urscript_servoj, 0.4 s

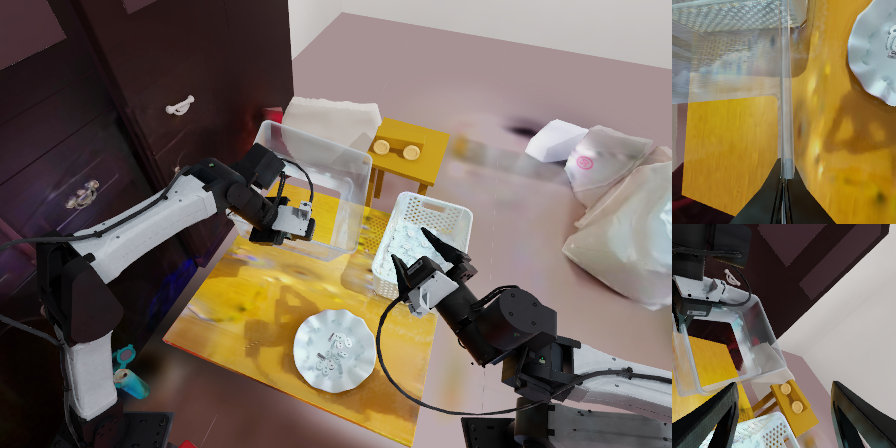R joints 68 52 38 20 37 -50, 215 -146 360, 86 50 8, 30 -63 72, 64. L joints -38 113 110 -60 15 65, 353 73 208, 19 -47 -86, -93 20 -31, 3. Camera -122 -9 812, 65 -2 -76, 1 -100 3
servoj([1.1810, 0.9078, 0.6662, 0.3425, 0.6485, -0.8686]) # right
rq_move(88) # right
servoj([-0.6571, 1.9799, 1.9203, -1.0475, 0.2592, 1.1367]) # left
rq_move(248) # left

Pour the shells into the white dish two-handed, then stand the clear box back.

servoj([1.1821, 0.9078, 0.6662, 0.3425, 0.6486, -0.8685]) # right
rq_move(87) # right
servoj([-0.5703, 2.1419, 2.0725, -1.0925, 0.5787, 1.1462]) # left
rq_move(255) # left
